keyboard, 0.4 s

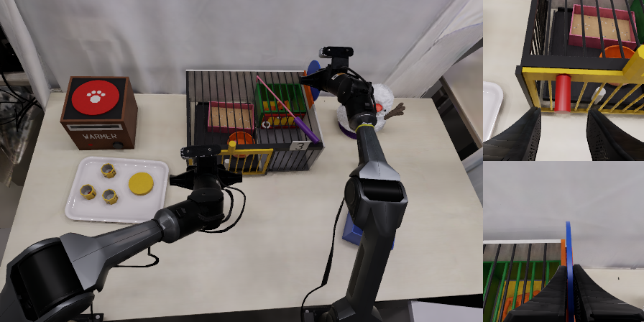R 300 643 661, -8 59 80, 99 -1 10, 4. L -18 689 359, -6 68 73, 100 -1 9, 35. Camera 867, 9 87 48, 99 -10 0

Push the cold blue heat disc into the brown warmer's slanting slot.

R> a2 r2 w1 x4
